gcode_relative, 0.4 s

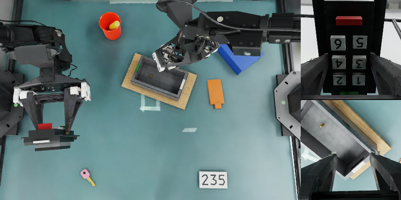R 95 -73 119, 6 16 -98, 39 -91 -13, 39. L -94 198 219, -99 -10 2, -10 99 2, 48. Camera -149 -7 769, 21 1 -98, 0 -100 -1

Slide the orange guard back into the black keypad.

T1 G91 G1 X-27.7 Y-36.7 Z-6.3 A-1.9 B2.7 C-6.3 S39.8
T2 G91 G1 X0.0 Y0.0 Z0.0 A0.0 B0.0 C0.0 S3.6
